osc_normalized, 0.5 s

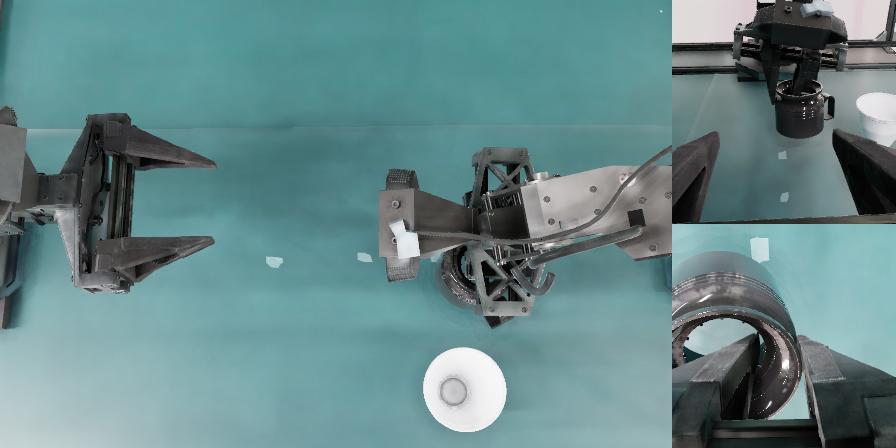R -3 -141 83, 15 6 -99, 99 0 15, 18. L 1 123 203, 2 -100 1, -100 -2 0, 62. Camera -178 -5 802, 26 2 -97, 1 -100 -1

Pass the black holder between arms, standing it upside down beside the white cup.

[-0.004, 0.001, -0.114, -0.009, -0.002, 0.004, 1.00, -0.002, 0.000, -0.003, 0.002, -0.003, -0.003, -0.83]
